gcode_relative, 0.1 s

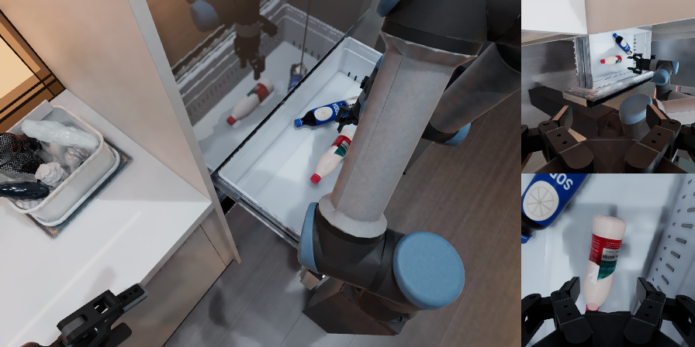R 277 -611 184, 7 9 -99, -98 -20 -9, 66. L 301 74 580, -4 -76 -65, -3 -65 76, 85. Camera 146 -20 1057, 28 -33 -90, -78 -62 -2

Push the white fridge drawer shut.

T1 G91 G1 X-9.8 Y2.2 Z20.4 A-2.5 B-2.5 C4.9 S48.2
T2 G91 G1 X0.0 Y0.0 Z0.0 A0.0 B0.0 C0.0 S84.9
